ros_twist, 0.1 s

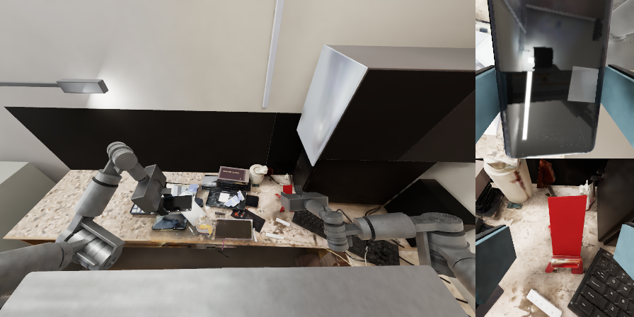R 478 -265 141, 71 5 -70, 7 -100 0, 80. L 415 277 178, -6 -22 -97, -99 -10 8, 74. Base. Camera 72 1 774, 71 -2 -70, -2 -100 2

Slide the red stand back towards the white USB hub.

right_twist: {linear: {x: 0.102, y: -0.017, z: -0.069}, angular: {x: 0.02, y: 0.03, z: 0.00}}
right_gripper: {position: 0.073}
left_twist: {linear: {x: 0.000, y: 0.000, z: 0.000}, angular: {x: 0.00, y: 0.00, z: 0.00}}
left_gripper: {position: 0.067}
cmd_vel: {linear: {x: 0.000, y: 0.000}, angular: {z: 0.00}}
